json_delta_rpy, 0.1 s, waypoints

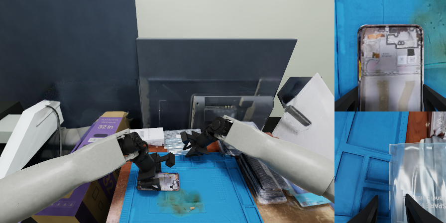R 674 -29 21, 12 60 -79, 96 14 25, 34. L 538 92 17, -1 -42 -91, -100 4 0, 74. Base. Camera 151 62 586, 84 -1 -55, 0 -100 0

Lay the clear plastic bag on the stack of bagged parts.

{"right": {"position": {"x": 3.4, "y": 1.7, "z": -2.0}, "rotation": {"roll": 0.4, "pitch": -0.3, "yaw": 0.4}, "grip": 0.35}, "left": {"rotation": {"roll": -0.5, "pitch": 0.3, "yaw": -0.1}, "grip": 0.71}}
